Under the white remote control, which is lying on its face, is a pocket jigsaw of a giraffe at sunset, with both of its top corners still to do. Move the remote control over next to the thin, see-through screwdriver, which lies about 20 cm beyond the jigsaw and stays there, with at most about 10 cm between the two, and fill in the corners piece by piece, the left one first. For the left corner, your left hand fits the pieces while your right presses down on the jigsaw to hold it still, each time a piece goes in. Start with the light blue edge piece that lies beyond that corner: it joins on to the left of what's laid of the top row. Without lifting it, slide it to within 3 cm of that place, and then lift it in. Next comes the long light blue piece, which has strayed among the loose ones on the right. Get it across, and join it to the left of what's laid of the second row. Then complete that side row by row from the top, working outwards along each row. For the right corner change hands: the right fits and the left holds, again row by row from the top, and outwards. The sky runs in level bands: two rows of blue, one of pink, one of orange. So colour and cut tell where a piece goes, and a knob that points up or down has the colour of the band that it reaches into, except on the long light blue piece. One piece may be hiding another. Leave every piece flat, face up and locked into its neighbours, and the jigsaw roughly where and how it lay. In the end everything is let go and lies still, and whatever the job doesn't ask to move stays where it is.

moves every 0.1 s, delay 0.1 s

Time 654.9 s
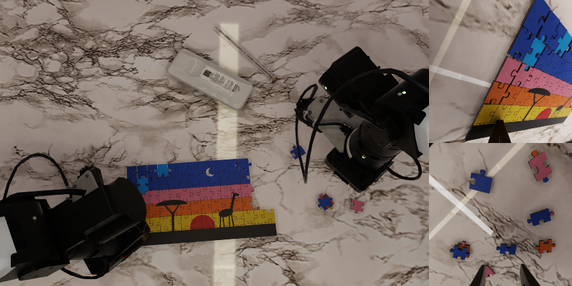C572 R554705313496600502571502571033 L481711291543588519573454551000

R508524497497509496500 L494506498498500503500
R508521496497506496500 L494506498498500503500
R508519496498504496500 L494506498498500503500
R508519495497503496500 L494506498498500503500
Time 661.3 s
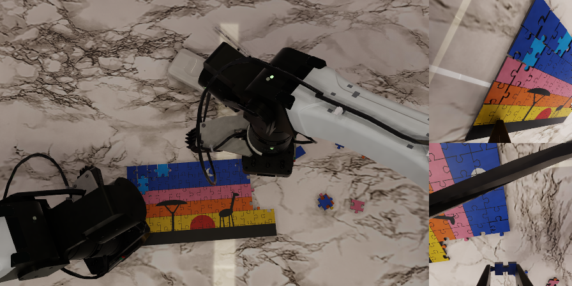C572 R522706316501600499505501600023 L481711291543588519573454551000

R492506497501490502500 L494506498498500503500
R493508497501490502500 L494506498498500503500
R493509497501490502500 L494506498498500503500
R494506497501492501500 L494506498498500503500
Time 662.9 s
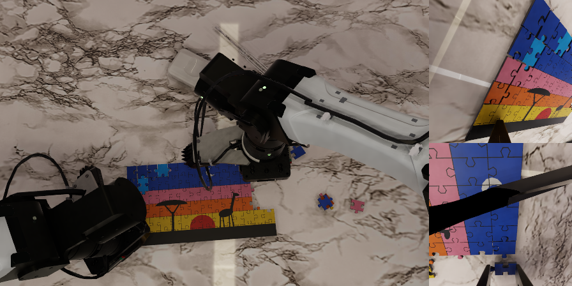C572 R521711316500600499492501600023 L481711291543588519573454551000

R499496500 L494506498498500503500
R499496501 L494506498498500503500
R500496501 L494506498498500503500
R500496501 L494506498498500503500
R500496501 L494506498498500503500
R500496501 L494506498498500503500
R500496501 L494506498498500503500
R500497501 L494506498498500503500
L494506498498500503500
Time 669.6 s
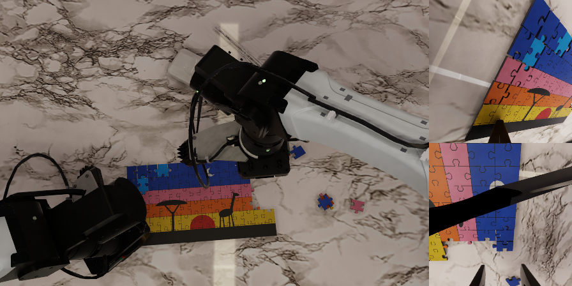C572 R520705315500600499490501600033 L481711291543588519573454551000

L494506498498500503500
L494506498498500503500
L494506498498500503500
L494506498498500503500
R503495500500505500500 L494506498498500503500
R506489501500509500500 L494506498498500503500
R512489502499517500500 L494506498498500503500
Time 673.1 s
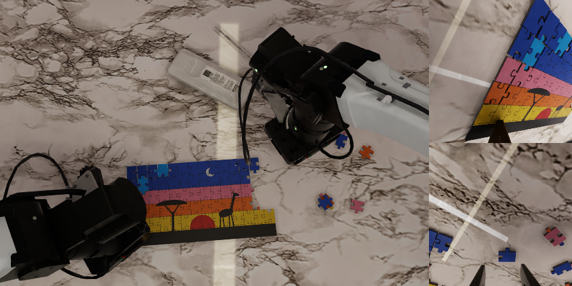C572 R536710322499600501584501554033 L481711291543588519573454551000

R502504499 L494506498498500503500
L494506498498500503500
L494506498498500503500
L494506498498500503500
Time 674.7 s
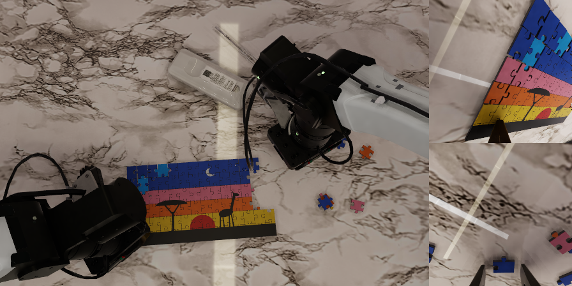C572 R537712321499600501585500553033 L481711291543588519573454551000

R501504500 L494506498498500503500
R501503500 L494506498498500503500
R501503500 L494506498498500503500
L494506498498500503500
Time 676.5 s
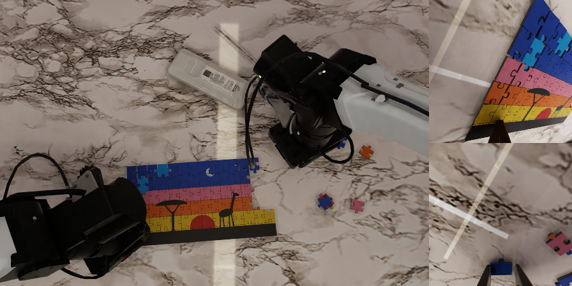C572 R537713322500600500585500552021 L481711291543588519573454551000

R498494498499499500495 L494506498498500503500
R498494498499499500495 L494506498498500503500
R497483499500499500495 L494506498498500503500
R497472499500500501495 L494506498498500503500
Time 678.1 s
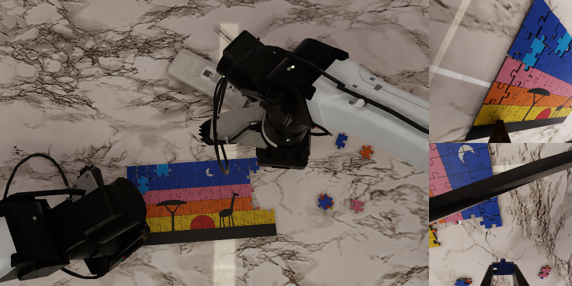C572 R527704318501600499505501600018 L481711291543588519573454551000

R488505494501491502500 L494506498498500503500
R490508496501492502500 L494506498498500503500
R492510499501493502500 L494506498498500503500
R493510500501493502500 L494506498498500503500
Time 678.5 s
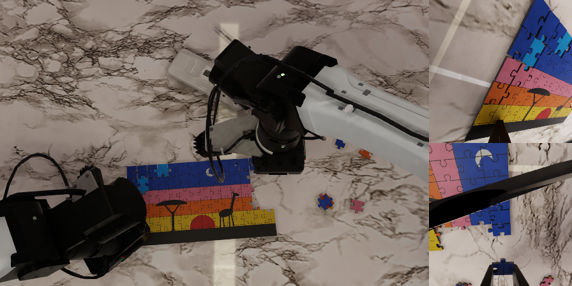C572 R526706317501600499498501600018 L481711291543588519573454551000

R494511499501493502500 L494506498498500503500
R496509498501495502500 L494506498498500503500
R497509498501496502500 L494506498498500503500
R497509499 L494506498498500503500
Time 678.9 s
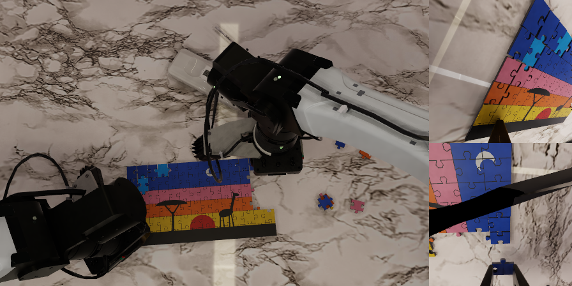C572 R525708317501600499493501600018 L481711291543588519573454551000

R496508499 L494506498498500503500
R497506499 L494506498498500503500
R497504498 L494506498498500503500
R497503498 L494506498498500503500
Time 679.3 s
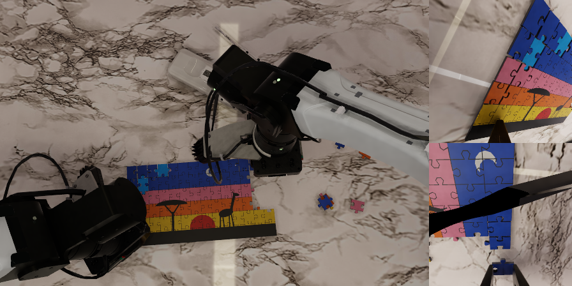C572 R525710317500600499492501600018 L481711291543588519573454551000

R498502498 L494506498498500503500
R498502498 L494506498498500503500
R498501498 L494506498498500503500
R497499499 L494506498498500503500
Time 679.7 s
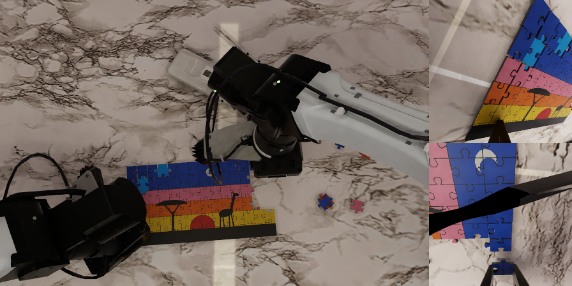C572 R525711317500600499492501600018 L481711291543588519573454551000

R497498499 L494506498498500503500
R497498499 L494506498498500503500
R498498498 L494506498498500503500
R499498498 L494506498498500503500
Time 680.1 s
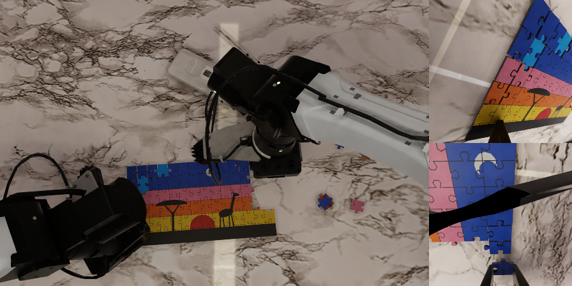C572 R525711317500600500492500600018 L481711291543588519573454551000

R500498499 L494506498498500503500
R500498500 L494506498498500503500
R500497501 L494506498498500503500
R500497501 L494506498498500503500
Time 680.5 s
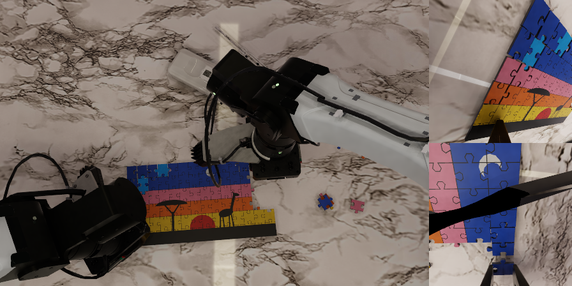C572 R525711317500600499492501600018 L481711291543588519573454551000

R500497501 L494506498498500503500
R500497501 L494506498498500503500
R500497501 L494506498498500503500
R500497501 L494506498498500503500
R500497501 L494506498498500503500
R500497501 L494506498498500503500
R500497501 L494506498498500503500
R500498501 L494506498498500503500
L494506498498500503500
L494506498498500503500
L494506498498500503500
L494506498498500503500
R500501500 L494506498498500503500
R500503500 L494506498498500503500
R500504500 L494506498498500503500
R500506500 L494506498498500503500
R500506500 L494506498498500503500
R500507500 L494506498498500503500
R500507500 L494506498498500503500
R500508499 L494506498498500503500
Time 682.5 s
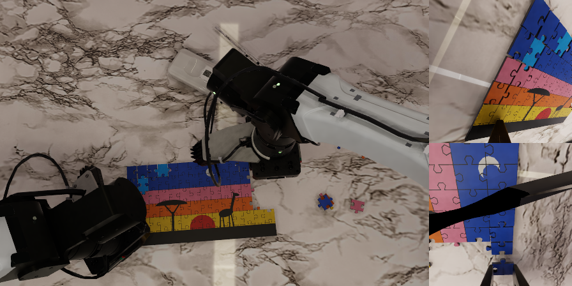C572 R524711317499600500492500600018 L481711291543588519573454551000

R501507499 L494506498498500503500
R501507499 L494506498498500503500
R501507499 L494506498498500503500
R500507499 L494506498498500503500
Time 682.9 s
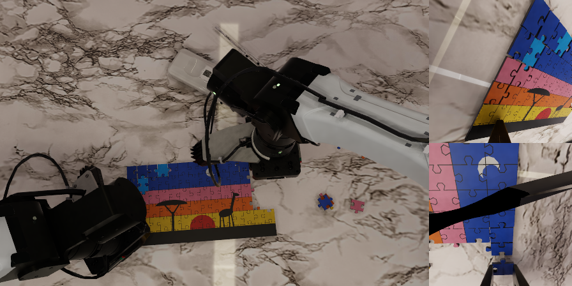C572 R524711317499600500492500600018 L481711291543588519573454551000

R500506499 L494506498498500503500
R500505499 L494506498498500503500
R500504499 L494506498498500503500
R501504499 L494506498498500503500
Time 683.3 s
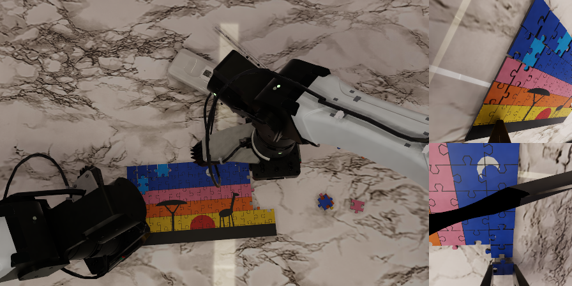C572 R524712317499600500492500600018 L481711291543588519573454551000

R501503499 L494506498498500503500
R501503499 L494506498498500503500
R501503499 L494506498498500503500
R500503499 L494506498498500503500
R501503499 L494506498498500503500
R500503499 L494506498498500503500
R500502499 L494506498498500503500
R500502499 L494506498498500503500
L494506498498500503500
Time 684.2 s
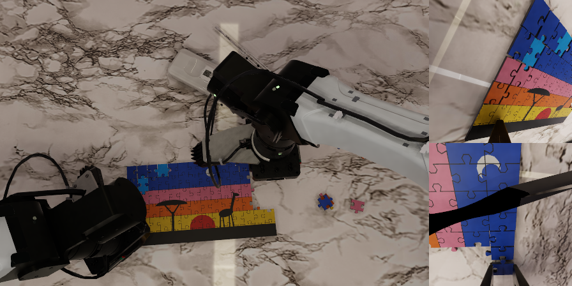C572 R524712317499600500492500600018 L481711291543588519573454551000

L494506498498500503500
L494506498498500503500
L494506498498500503500
R500498500500500500514 L494506498498500503500
R500496500500500500509 L494506498498500503500
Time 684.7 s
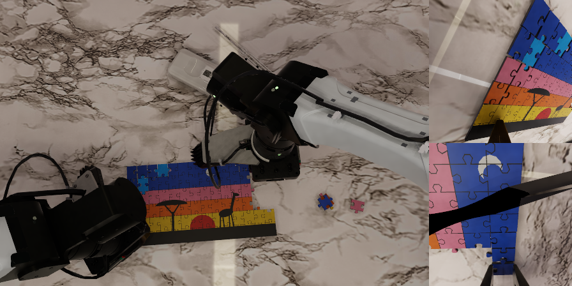C572 R524712316499600500491500600022 L481711291543588519573454551000

R500496500500500500506 L494506498498500503500
R500496500 L494506498498500503500
R500485500 L494506498498500503500
R500474500 L494506498498500503500
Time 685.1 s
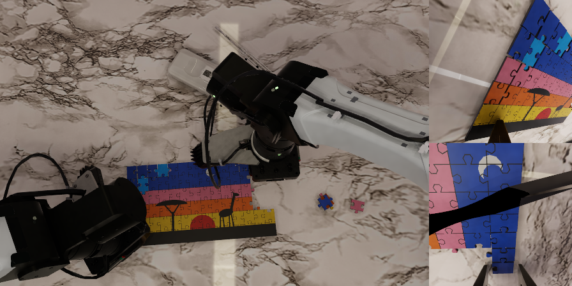C572 R524712316499600500491500600028 L481711291543588519573454551000

R500465500 L494506498498500503500
R498458502 L494506498498500503500
R498460502502500502500 L494506498498500503500
R499464501502500502500 L494506498498500503500
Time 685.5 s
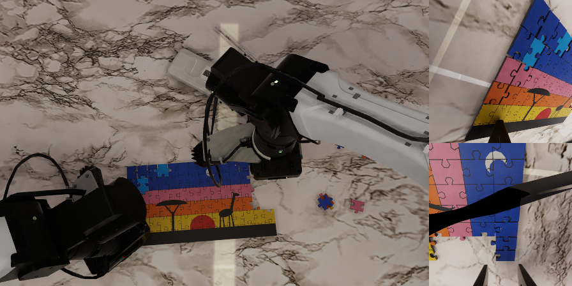C572 R525708316502600498491503600028 L481711291543588519573454551000

R498474502503500503500 L494506498498500503500
R497483503503500503500 L494506498498500503500
R496487504503500503500 L494506498498500503500
R496490505503500503500 L494506498498500503500
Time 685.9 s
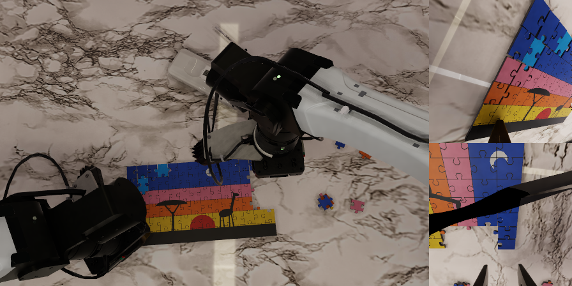C572 R525706315502600497491503600028 L481711291543588519573454551000

R495493505503500503500 L494506498498500503500
R495496505503500503500 L494506498498500503500
R496496504503500503500 L494506498498500503500
R496496504503500503500 L494506498498500503500
R497496503502500502500 L494506498498500503500
R498496502 L494506498498500503500
R499496502 L494506498498500503500
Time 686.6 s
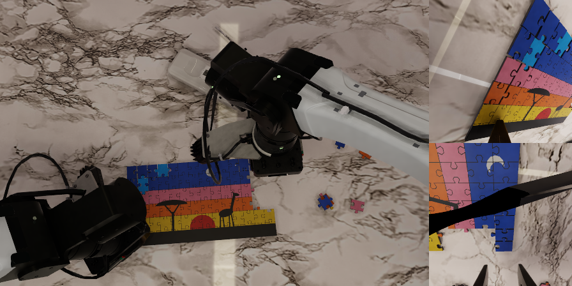C572 R525706316501600498491502600028 L481711291543588519573454551000

R499496502 L494506498498500503500
R499496502 L494506498498500503500
R499496502 L494506498498500503500
R499496502 L494506498498500503500
R500496501 L494506498498500503500
R500496501 L494506498498500503500
R500496501 L494506498498500503500
R500497500 L494506498498500503500
L494506498498500503500
L494506498498500503500
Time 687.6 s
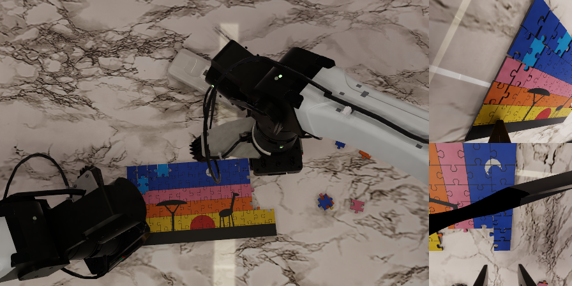C572 R524705316500600499491501600028 L481711291543588519573454551000

L494506498498500503500
L494506498498500503500
L494506498498500503500
L494506498498500503500
R504493497500505500500 L494506498498500503500
R509485494500510500500 L494506498498500503500
R517486489500517500500 L494506498498500503500
R524489484499523500500 L494506498498500503500
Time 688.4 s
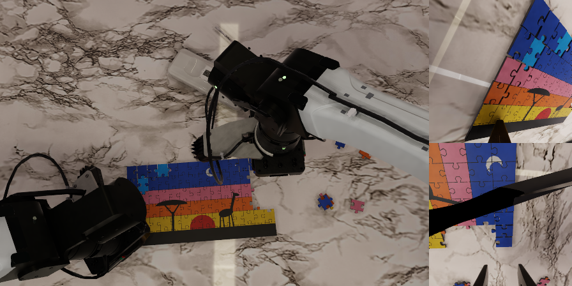C572 R526702315498600500496500600028 L481711291543588519573454551000

R530496481498528499500 L494506498498500503500
R530500482498530499500 L494506498498500503500
R527501485499532500500 L494506498498500503500
R526501486500532501500 L494506498498500503500
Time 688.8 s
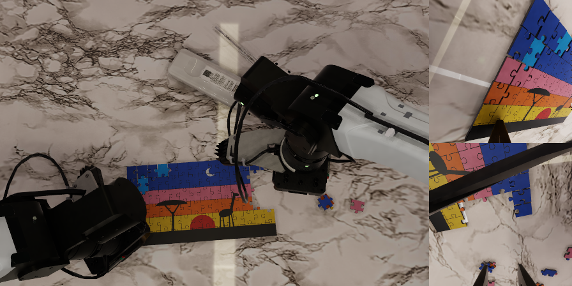C572 R535701307501600498519501598028 L481711291543588519573454551000

R526500487500533501505 L494506498498500503500
R526500487500533501505 L494506498498500503500
R522501491500533501500 L494506498498500503500
R518502494499533501500 L494506498498500503500
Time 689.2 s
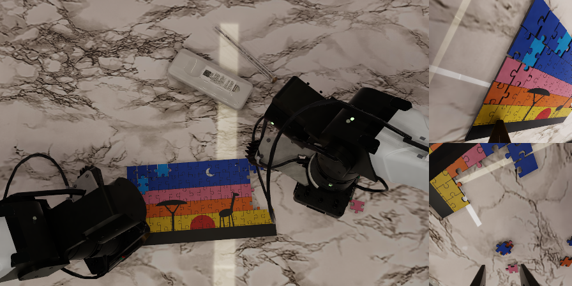C572 R543700301500600499545501589032 L481711291543588519573454551000

R511509499499532501500 L494506498498500503500
R506516502499530501500 L494506498498500503500
R503519503499526501500 L494506498498500503500
R501518504499523501500 L494506498498500503500
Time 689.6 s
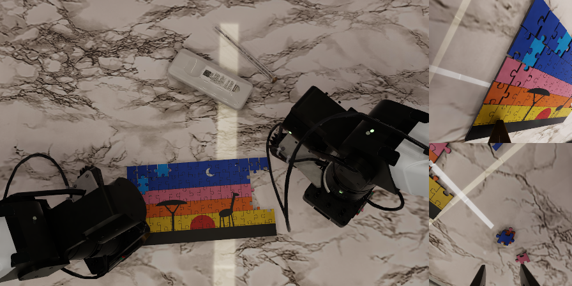C572 R546703300500600499566501575032 L481711291543588519573454551000

R500516506499521501500 L494506498498500503500
R500515506499520501500 L494506498498500503500
R501516504498519500500 L494506498498500503500
R501515503498514500500 L494506498498500503500
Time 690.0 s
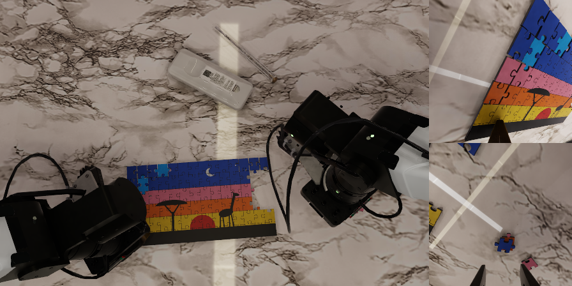C572 R546705301497600501577502564032 L481711291543588519573454551000

R502516502497515499500 L494506498498500503500
R502517502497516499500 L494506498498500503500
R502515502497514499500 L494506498498500503500
R503513502497511498500 L494506498498500503500
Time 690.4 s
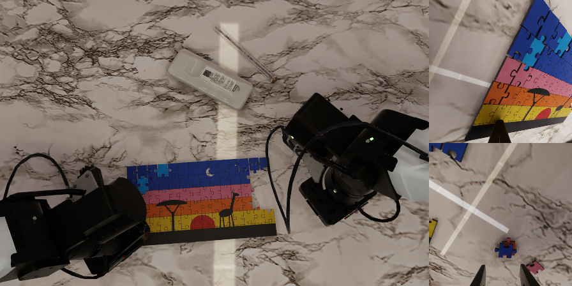C572 R546707301497600501584502555032 L481711292543588519573454551000

R503511502498507498500 L494506498498500503500
R503510502498505498500 L494506498498500503500
R503510502497504498500 L494506498498500503500
R503510501497504498500 L494506498498500503500
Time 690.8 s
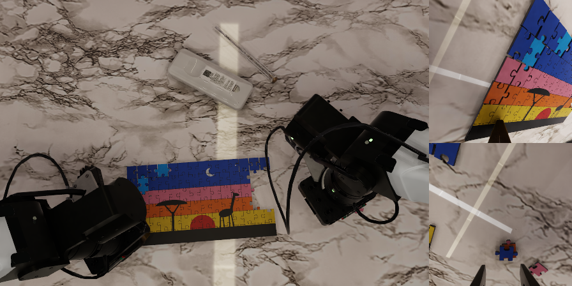C572 R545708301496600501585503552032 L481711292543588519573454551000

R503509501497503498500 L494506498498500503500
R501504501 L494506498498500503500
L494506498498500503500
R499499501 L494506498498500503500
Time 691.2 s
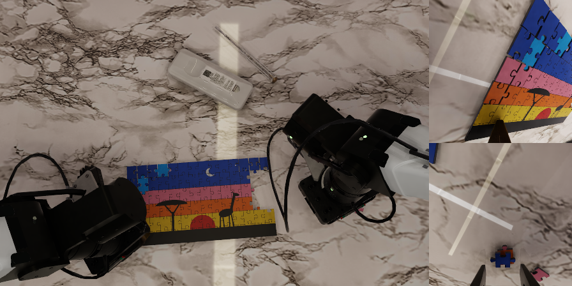C572 R546710301498600498587502549032 L481711292543588519573454551000

R499499501 L494506498498500503500
R499499501 L494506498498500503500
R499499501 L494506498498500503500
R499499501 L494506498498500503500
R499499501 L494506498498500503500
L494506498498500503500
L494506498498500503500
R499499501 L494506498498500503500
L494506498498500503500
L494506498498500503500
R499499501 L494506498498500503500
L494506498498500503500
L494506498498500503500
R499501501 L494506498498500503500
R499503502 L494506498498500503500
R499504502 L494506498498500503500
R499504502 L494506498498500503500
R499503501 L494506498498500503500
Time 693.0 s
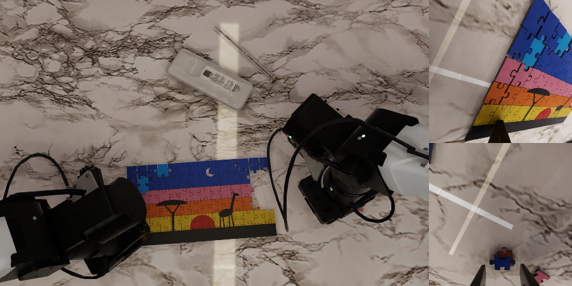C572 R546711301499600498587502549032 L481711292543588519573454551000

R499503501 L494506498498500503500
R500503500 L494506498498500503500
R500504500 L494506498498500503500
R501503499 L494506498498500503500
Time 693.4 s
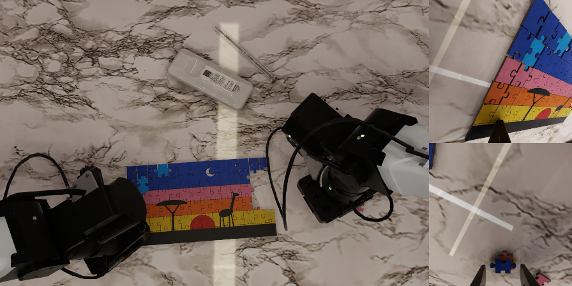C572 R546711302498600499587502549032 L481711292543588519573454551000

R501503499 L494506498498500503500
R501502499 L494506498498500503500
R501502499 L494506498498500503500
R502502498 L494506498498500503500
R502502498 L494506498498500503500
R502502498 L494506498498500503500
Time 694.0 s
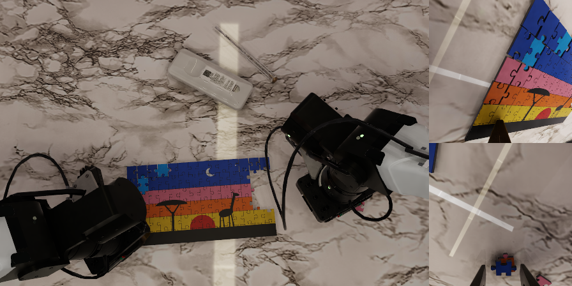C572 R546711302498600499587503549032 L481711292543588519573454551000

R503502498 L494506498498500503500
R503502497 L494506498498500503500
R503502497 L494506498498500503500
R502502498 L494506498498500503500
L494506498498500503500
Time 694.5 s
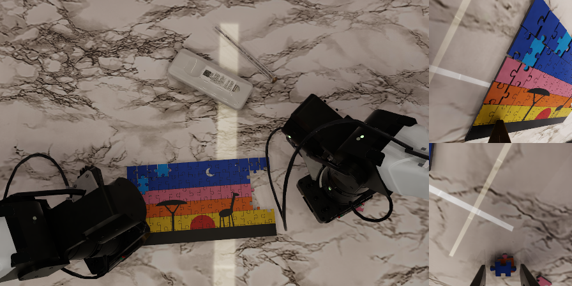C572 R546712302498600499587502549032 L481711292543588519573454551000

L494506498498500503500
L494506498498500503500
R500500500500500500495 L494506498498500503500
R500500500500500500495 L494506498498500503500
R500500500500500500495 L494506498498500503500
R500500500500500500495 L494506497498500503500
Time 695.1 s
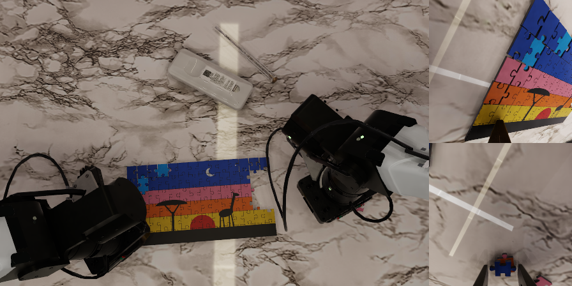C572 R546712302498600499587502549028 L481711292543588519573454551000

R500500500500500500495 L494506498498500503500
R500500499500500500495 L494506498498500503500
R500500500500500500495 L494506498498500503500
R500500500500500500495 L494506498498500503500
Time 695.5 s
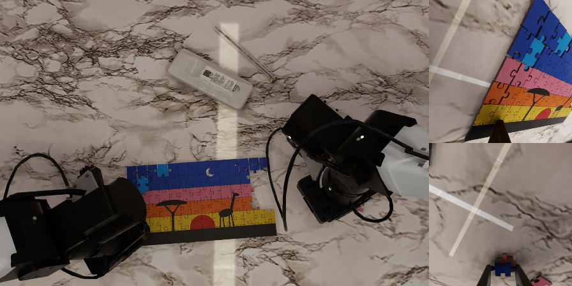C572 R546712302498600499587502549023 L481711292543588519573454551000

R500500500500500500495 L494506498498500503500
R500489500500500500508 L494506498498500503500
R500478500 L494506498498500503500
R492469504500503500500 L494506498498500503500
